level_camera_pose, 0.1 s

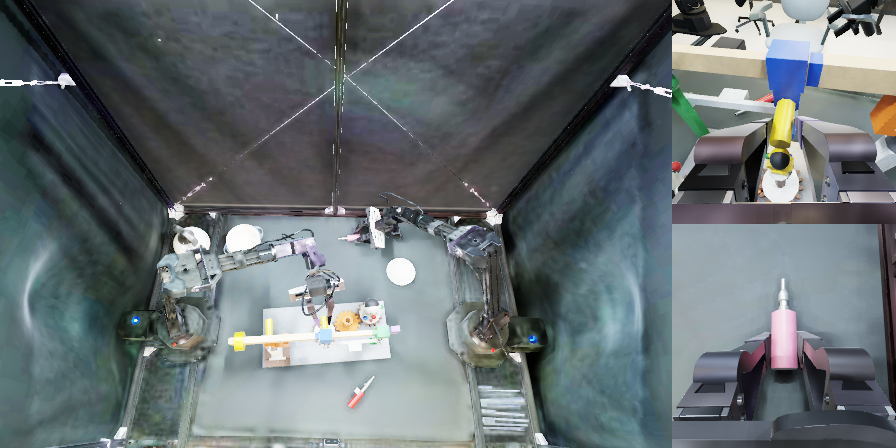R 95 1243 565, -64 76 -5, -8 0 100, 19. L -14 1050 222, 20 47 -86, -97 -2 -24, 17. Camera 1256, 2 90 45, 100 -2 0
R524811391436576495492500600019 L497763306520547414403498476017

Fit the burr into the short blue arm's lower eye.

R524805391436576495492501600000 L497763306520547414403498476002
